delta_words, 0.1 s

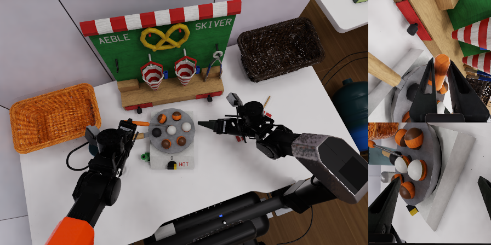R 78 763 211, -85 45 27, 51 81 29, 86. L -169 699 196, 3 59 81, 37 -76 54, 14. Camera 845, 0 96 27, 100 0 0

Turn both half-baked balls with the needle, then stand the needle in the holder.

R right 0 open 1 L right 2 up 5 near 3 tipaway 0 close 14
